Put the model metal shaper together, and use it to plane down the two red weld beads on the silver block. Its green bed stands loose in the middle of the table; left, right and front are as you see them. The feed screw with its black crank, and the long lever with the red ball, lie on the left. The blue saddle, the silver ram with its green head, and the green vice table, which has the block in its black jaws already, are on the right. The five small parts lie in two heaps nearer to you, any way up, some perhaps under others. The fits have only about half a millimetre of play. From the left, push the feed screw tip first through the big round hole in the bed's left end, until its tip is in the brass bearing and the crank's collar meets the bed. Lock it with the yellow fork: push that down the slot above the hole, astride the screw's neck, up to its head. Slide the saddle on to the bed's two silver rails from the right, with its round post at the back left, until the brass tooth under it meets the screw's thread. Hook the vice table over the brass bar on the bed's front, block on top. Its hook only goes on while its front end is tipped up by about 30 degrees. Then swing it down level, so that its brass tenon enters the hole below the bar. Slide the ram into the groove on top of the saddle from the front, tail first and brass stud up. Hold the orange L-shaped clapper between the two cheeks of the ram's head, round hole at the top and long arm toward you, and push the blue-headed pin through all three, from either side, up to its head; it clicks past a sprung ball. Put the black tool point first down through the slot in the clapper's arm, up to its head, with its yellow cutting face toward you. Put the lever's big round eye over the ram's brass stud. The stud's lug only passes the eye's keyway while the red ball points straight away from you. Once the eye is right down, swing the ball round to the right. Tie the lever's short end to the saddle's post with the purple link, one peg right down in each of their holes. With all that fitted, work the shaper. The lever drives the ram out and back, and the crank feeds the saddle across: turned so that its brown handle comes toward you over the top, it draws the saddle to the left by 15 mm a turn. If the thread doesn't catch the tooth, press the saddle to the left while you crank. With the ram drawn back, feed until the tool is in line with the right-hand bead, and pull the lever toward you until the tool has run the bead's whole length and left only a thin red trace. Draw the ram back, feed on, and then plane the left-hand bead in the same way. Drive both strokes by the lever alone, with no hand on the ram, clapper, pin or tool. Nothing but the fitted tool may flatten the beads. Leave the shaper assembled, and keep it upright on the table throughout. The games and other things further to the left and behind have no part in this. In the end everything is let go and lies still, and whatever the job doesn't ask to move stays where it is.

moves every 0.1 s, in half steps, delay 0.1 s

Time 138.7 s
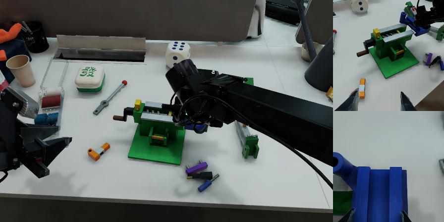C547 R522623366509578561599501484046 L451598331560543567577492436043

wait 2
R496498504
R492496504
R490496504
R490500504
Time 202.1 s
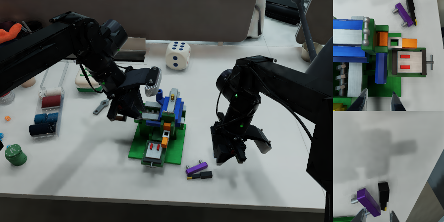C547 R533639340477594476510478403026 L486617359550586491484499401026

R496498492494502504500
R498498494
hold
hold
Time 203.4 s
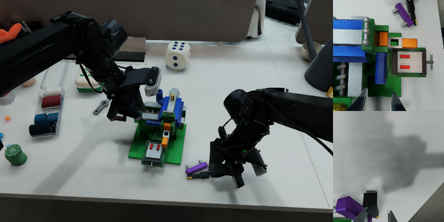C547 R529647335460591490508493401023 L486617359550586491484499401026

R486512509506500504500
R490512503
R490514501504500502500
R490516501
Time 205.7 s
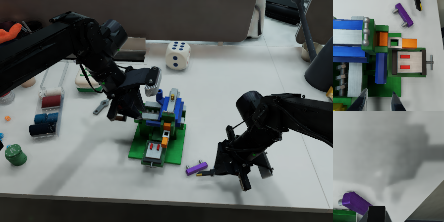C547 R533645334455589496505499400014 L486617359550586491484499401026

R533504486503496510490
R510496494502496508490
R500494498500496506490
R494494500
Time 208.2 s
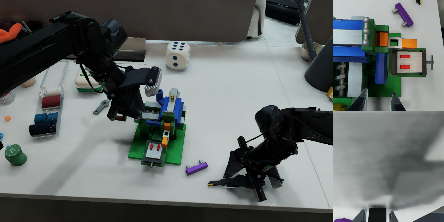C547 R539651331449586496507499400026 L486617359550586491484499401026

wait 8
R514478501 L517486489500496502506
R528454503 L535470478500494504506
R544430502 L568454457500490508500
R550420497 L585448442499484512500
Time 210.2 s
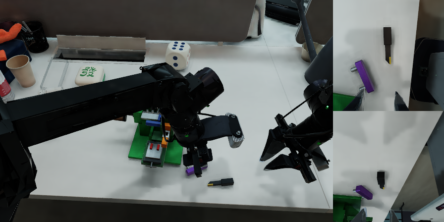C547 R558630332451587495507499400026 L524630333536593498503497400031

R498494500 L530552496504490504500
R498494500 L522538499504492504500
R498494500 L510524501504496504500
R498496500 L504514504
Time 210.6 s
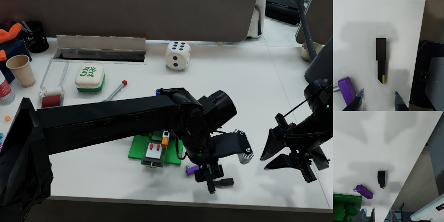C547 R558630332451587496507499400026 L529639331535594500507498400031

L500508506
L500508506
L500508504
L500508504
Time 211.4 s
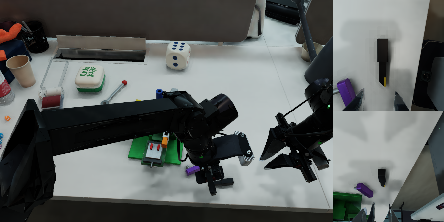C547 R557629332450586496507500400026 L529640332534594502508499400031

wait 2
L508518502498500494500
L514534501496500492500
L514540499496500490500
L512532499496502492500
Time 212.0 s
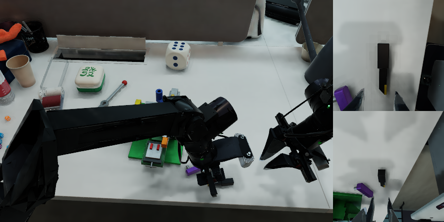C547 R557629332450586496507500400026 L531644332536593502508499400031

L510516499496502494500
L508512500
L506514498
L508514500
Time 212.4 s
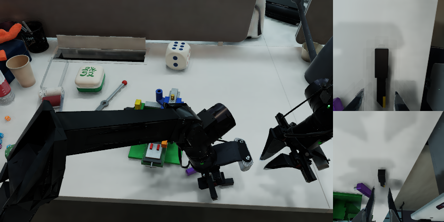C547 R557629332450586496507500400026 L532648332538592500508497400031

L508514500
L508512498
L510512497
L508508498
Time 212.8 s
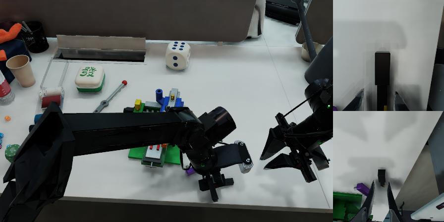C547 R557629332450586496507500400026 L533651333538592500508497400031

L506504496500500498469
L504500496500500498469
L502498496498500498482
L498498498498500498492
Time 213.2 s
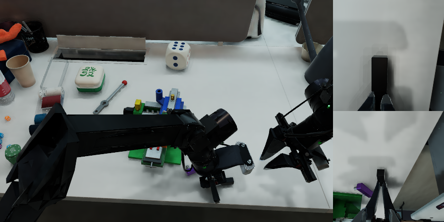C547 R557629332450586496507500400026 L534652332539592500508497400010

L498498498498500498492
L500498496498502498492
hold
hold
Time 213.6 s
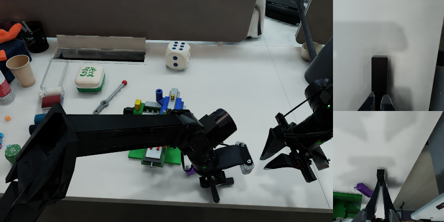C547 R557629332450586496507500400026 L534652332540592500508497400010

hold
hold
hold
hold
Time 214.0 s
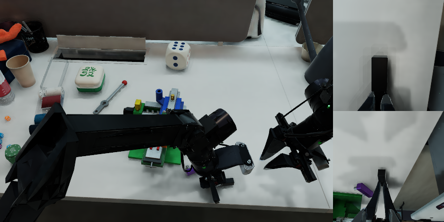C547 R557629332450586496507500400026 L534652332540592499507496400010

L498478500
L498454500
L492426504500500494492
L486412509501500488492
R486488503508494498506 L461394516499500480492
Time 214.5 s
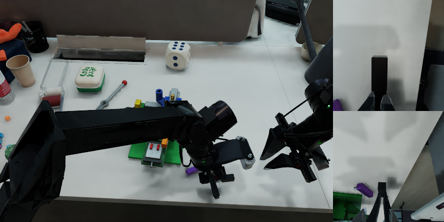C547 R557629332450586496507500400026 L533643332541591498507495400010

R470476506518488497506 L441384519497500474492
R443454513536476494500 L427376524496500468492
R423442518550468491500 L425376526496500464492
R407430523560464489500 L419386524496502458492
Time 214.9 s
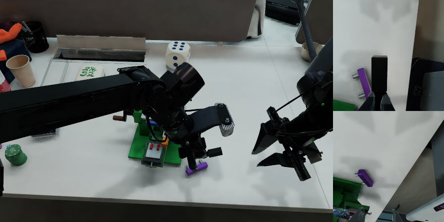C547 R550623332451587503518514403031 L521621336556583497508491401010

R403426525564462489500 L411394523496504456492
R403422527566462489500 L409412529496504452492
R401422529566464489500 L409426529498504452492
R400418533568464489500 L425454524498504458492
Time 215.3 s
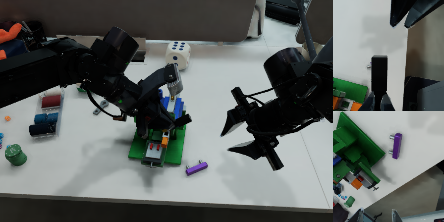C547 R533611334452585522541543420031 L505604341574567496507486401010

R400414535572462488500 L439472519498504464492
R410418533566464491500 L461484512501506472492
R417424530560468491500 L470488509501504478492
R433438527550476493500 L490490504503504486492
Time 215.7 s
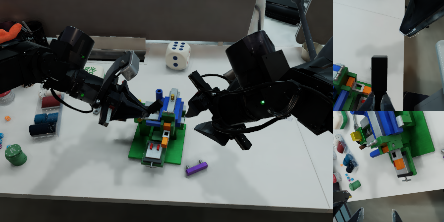C547 R512596338448574542562567460031 L491599345588548494504480402010

R445450525542482494500 L498492502504504492492
R463462522530488496500 L504492500504504496492
R471468519524492499500 L504494500
R485478517516496499500 L504494500
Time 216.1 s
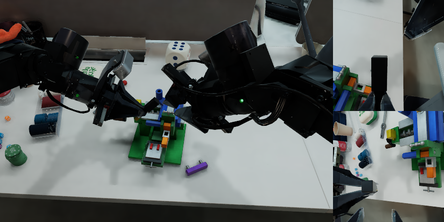C547 R502589340444566550568571483031 L490598345589545493502481402010

R493486514510500499500 L504494502
R495488512508500500500 L502494502
R497490512506502502500 L502498500
R497490512506502502500
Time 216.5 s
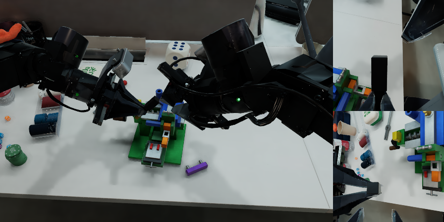C547 R501588340443565551569571486031 L490597345590544493501482402010

R497490512506502502500
R496492508
R498494504
R500496502
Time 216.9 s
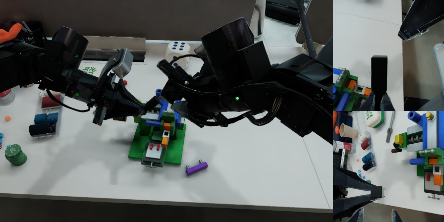C547 R501587342443564553569572487031 L490597345590544493501482402010

hold
hold
R489508511500500498500
R481516517500500494500
R479520519500500494500
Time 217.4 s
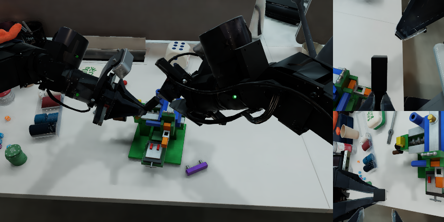C547 R500587343444564553569571487031 L490597345590544493501482402010

R483514515502498496500
R490506508
R492506508
R492508508
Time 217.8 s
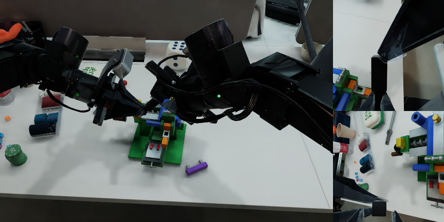C547 R497590346445565553571570489031 L490597345590544493501482402010

R490512508
R492510506
R492510508
R494508506
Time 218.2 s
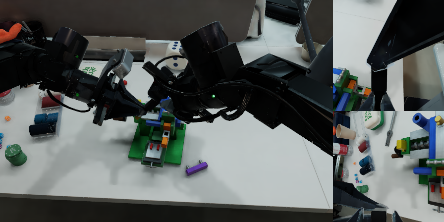C547 R496592347445565553571570489031 L490597345590544493501482402010

R496506502500500498469
R498502500500500498469
R500500498500500498482
R500500498498500500487
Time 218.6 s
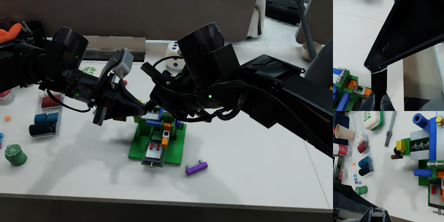C547 R495592348446565553571569489014 L490597345590544493501482402010

R500500498498500500487
R500502498498500500487
hold
hold
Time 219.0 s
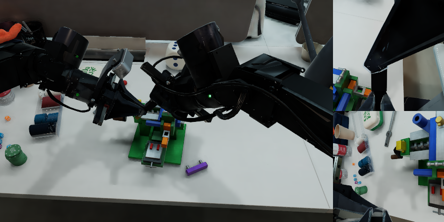C547 R495592348446565553571569488014 L490597345590544493501482402010

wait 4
L500500502500500500516
L500500502500500500516
L500498500500500500513
hold
hold
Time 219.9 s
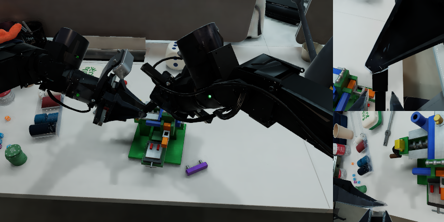C547 R495593348446566553572569488014 L490598345590544493501482402024

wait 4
L480490503
L458480504
L442484509500496502515
L440490509498494504515
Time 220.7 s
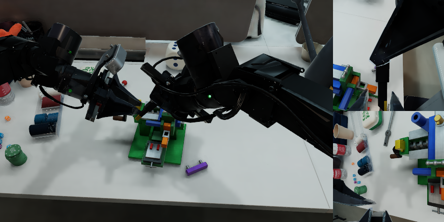C547 R495593348446566553572569488014 L486595347590544494502482402028

R502504504503502486490 L441522531497480512509
R504510506505502474490 L442550551495468518500
R515526511505504448490 L436582577493454528500
R523538515504508430490 L429592592494444534500
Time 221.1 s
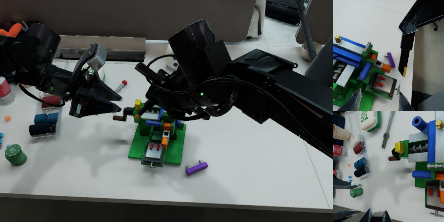C547 R494592349452569555578562489014 L475600353586551505517480403039

R529544517506508420490 L425600600492440534500
R533544514506508416490 L423602600492440534500
R535538512506508420490 L421600600492440534500
R535534512506508424490 L419598598492438534500
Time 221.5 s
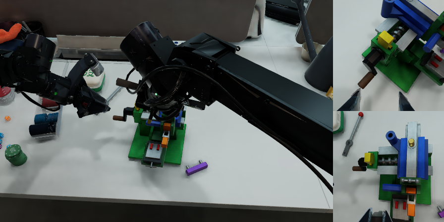C547 R496599352489580559597523488014 L461618370567569528552483416039

R532530508505508438490 L422590590494442532500
R530530506505506448490 L426580586496446530500
R524530505502504466490 L441560571497456524500
R520530505503504480490 L451548559499464520500
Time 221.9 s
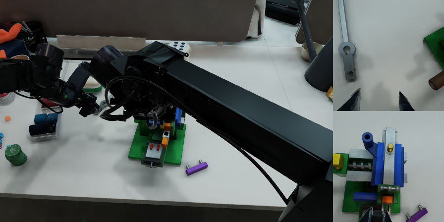C547 R498604354515578561599492486014 L450633383543581540576491436039

R514526501501502488490 L464532540501474514500
R512520501502502492490 L472524531501480512500
R512508501504502494490 L481512519500486508500
R512502501502502494490 L487506511502492504500
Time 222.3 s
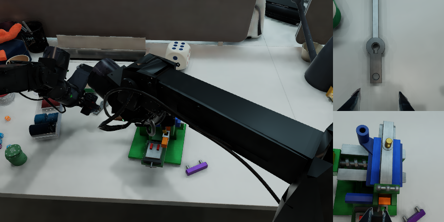C547 R499609354520577561598486486014 L444641390529585545586498449039

R512496501504502494490 L492502506
R512494501504502494490 L494500506
R512494501502502494490 L492502504
R514494499502502492490 L492502504
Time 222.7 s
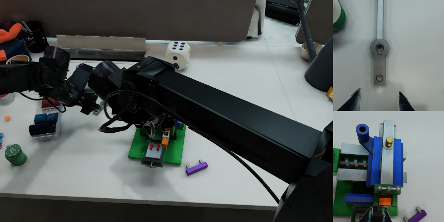C547 R499610354520576561598486485014 L443641391527585546587499451039

R510496499502500494490 L494502502
R506498500 L496502502
hold
hold
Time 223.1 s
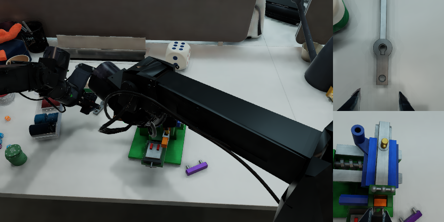C547 R500610354523575562597483485014 L442641392526585546588500452039

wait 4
R502504500498500500490 L507522512
R502506502 L511538521
R500506500496502500490 L513542521
R500508500 L515530519
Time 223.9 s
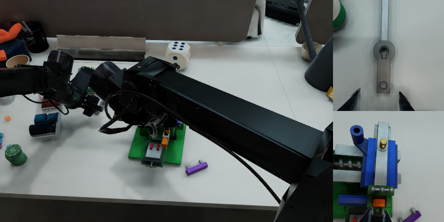C547 R501610354523575562597483485014 L443647394525585546588500452039

R498510500 L513520519
R498514500 L511518515
R498514498494500500490 L509514512
R498512498494500500490 L506506508
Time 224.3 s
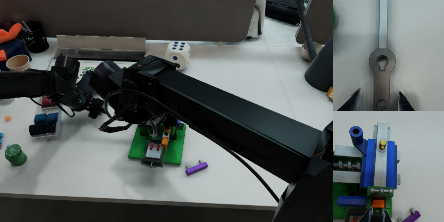C547 R501610355523575561597483485014 L445651396525585546588500452039

R498514498 L504500504502500502461
R498518498 L504500500500500502461
R496516498 L504500500500500500475
R492516498 L502500498500500500485
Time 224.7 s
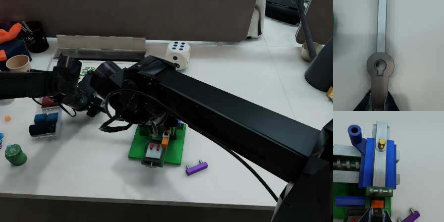C547 R501610355524576561597482485014 L445652397525585547588501452016

R490512499 L502500498500500500485
R490512499 L502500500500502500485
R490510499
R490510499
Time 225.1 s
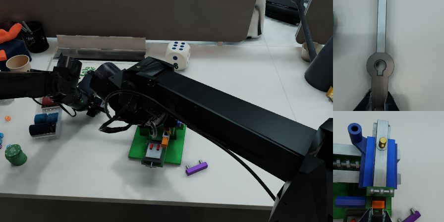C547 R501611355524576561597482485014 L445652397525585547588501453016

R490510499
R492510498
R494512496
R498516496
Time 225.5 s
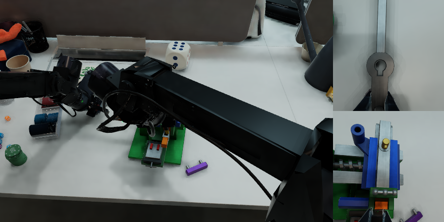C547 R500611355524576561597482485014 L445652397525585547588501452016

R498514496
R496510496
R496508496
R496508498
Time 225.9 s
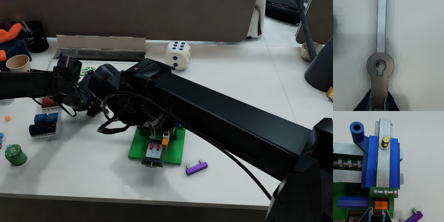C547 R500612355524576561597482485014 L445652398525585547588501452016

R496508498
R496508496
R496508496
R496508498
R498508498
R498506498
R498506498
R496506496
R498506498
R500504498
R500504498
R500504498
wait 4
R502502502500500506490
R506502504499500512490
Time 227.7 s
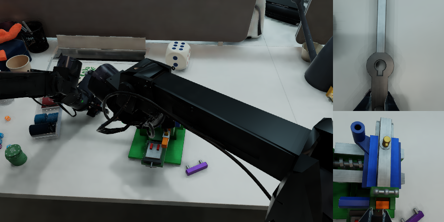C547 R500612355523576561597483484014 L445652398525585547588500452016

R504504502499500514490
R504504502499500516490
R504504502499500514490
R504506502499500516490
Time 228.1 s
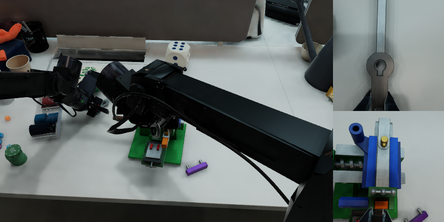C547 R501612355518577561598491484014 L445652397525585547588500452016

R506506502499500516490
R504508502499498516490
R502510502499498510490
R498512502
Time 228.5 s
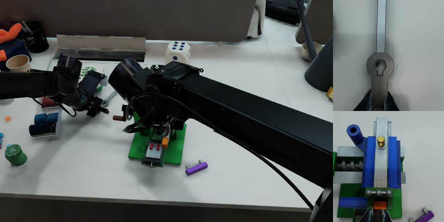C547 R502612355510578561599500483014 L445652397525585547588500452016

R498510502
R498510500
R498510498
R498510498
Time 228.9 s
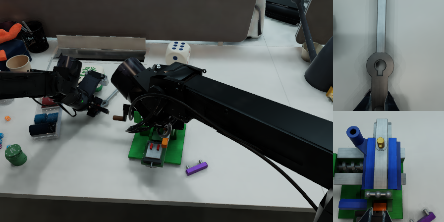C547 R502612355510578562599501483014 L445652397525585547588500452016

R498510498
R498510498
R498510498
R498510498
R498510498
R498510498
R498510498
R498510498
R498512498
R492498498495498488490
R488484499495500478490
R492486496497500472490
R498476494502502470490
R504478496505502480490
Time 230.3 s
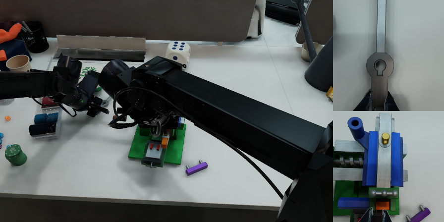C547 R500613355519580557598489484014 L445652397525585547588500452016

R510480497507500490490
R512480499506498494490
R510480499506498494490
R510480499506498494490
